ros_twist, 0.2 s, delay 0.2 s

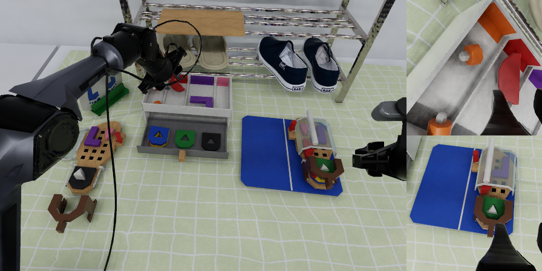R 270 -278 204, 65 6 -76, 9 -100 0, 31. L 549 122 125, 52 -19 -83, 53 -69 49, 32. Camera -20 18 579, 64 1 -77, 5 -100 2

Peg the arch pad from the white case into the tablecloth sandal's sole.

right_twist: {linear: {x: 0.000, y: 0.000, z: -0.002}, angular: {x: 0.00, y: 0.00, z: 0.00}}
right_gripper: {position: 0.032}
left_twist: {linear: {x: 0.047, y: -0.019, z: -0.044}, angular: {x: -0.05, y: 0.00, z: -0.07}}
left_gripper: {position: 0.032}
